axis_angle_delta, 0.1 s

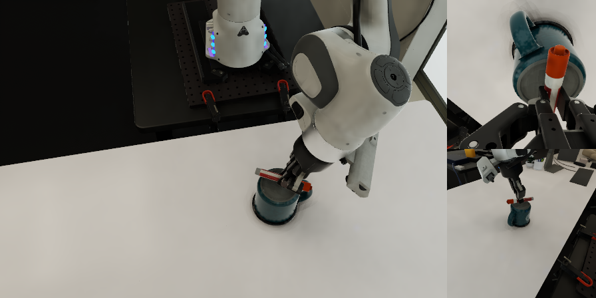R 470 -10 124, -16 -26 -95, 84 -54 0, 16. Camera 836 -219 816, -55 12 -82, 21 98 0

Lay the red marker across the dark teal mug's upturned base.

position: 0.4 0.0 -1.3; rotation: -0.48 0.86 -0.18 0.5; gripper: 0.0
